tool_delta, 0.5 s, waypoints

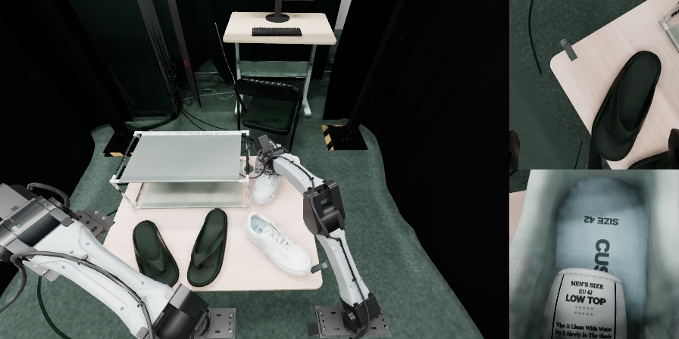R 73 757 613, 11 84 53, 99 -2 -17, 86. L -407 505 186, -40 89 23, 49 0 87, 98. Camera 816, 0 78 63, 100 0 0

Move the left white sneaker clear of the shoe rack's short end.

R520540427516507481459 L500500500500500500500
